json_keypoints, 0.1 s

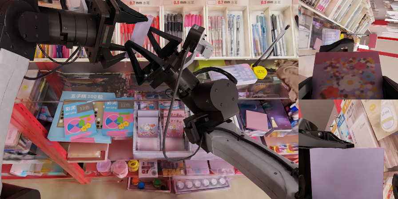R 342 13 447, 49 69 54, 87 -39 -30, 97. L 344 31 454, 36 -85 -39, 16 -35 92, 74. Camera 5 8 712, 57 -2 -82, -2 -100 1
{"right": {"points": [283.3, -69.0, 382.5, 290.9, 36.2, 464.4, 393.3, -9.7, 429.7]}, "left": {"points": [300.6, 132.2, 500.8, 351.7, 14.0, 497.5, 337.0, 47.2, 411.2]}}

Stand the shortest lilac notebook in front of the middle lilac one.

{"right": {"points": [283.2, -68.4, 381.8, 293.8, 34.8, 463.6, 390.3, -8.2, 430.4]}, "left": {"points": [300.5, 132.2, 500.9, 350.9, 14.9, 495.0, 337.3, 45.8, 414.3]}}
